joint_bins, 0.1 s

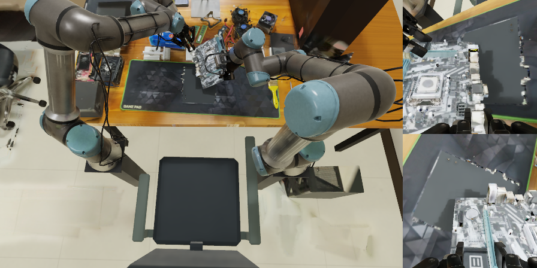R joints 106 -89 131 -148 -75 89, 388 -97 115, 18 31 -93, 92 28 27, 41. L joints 58 -56 88 -116 -131 -28, 530 45 108, -41 -51 -76, -10 85 -52, 19. Camera -273 -15 1066, 34 0 -94, 2 -100 1

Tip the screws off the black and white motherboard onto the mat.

128 127 129 124 125 124 3 128 126 132 118 128 125 1
